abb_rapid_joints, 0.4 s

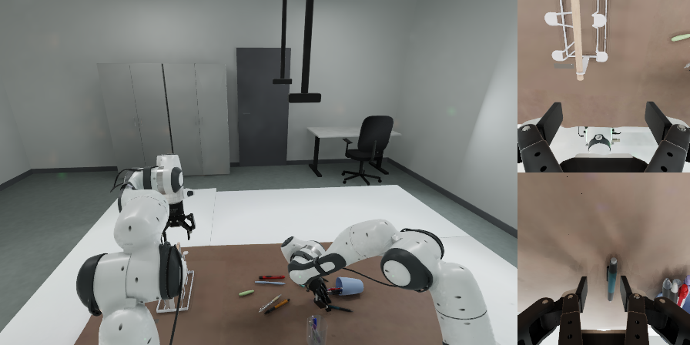R joints 35 24 -2 -106 -18 102 -26, 447 -187 19, -22 -52 -83, 93 -36 -3, 43. L joints -4 -2 3 -93 -2 84 0, 513 436 337, -15 -3 -99, 5 -100 3, 88. Camera -411 180 976, 93 -7 -36, -7 -100 0
T_ROB_R: MoveAbsJ [34.8,24.4,-1.9,-106.1,-18.0,101.5,-25.6], vmax, fine, tool0;
T_ROB_R: g_MoveTo 43.2;
T_ROB_L: MoveAbsJ [-3.6,-2.3,2.5,-92.7,-2.4,84.1,-0.1], vmax, fine, tool0;
T_ROB_L: g_MoveTo 87.9;

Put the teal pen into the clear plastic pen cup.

T_ROB_R: MoveAbsJ [35.1,26.1,-2.0,-104.5,-20.0,101.2,-25.0], vmax, fine, tool0;
T_ROB_R: g_MoveTo 43.4;
T_ROB_L: g_MoveTo 88.0;
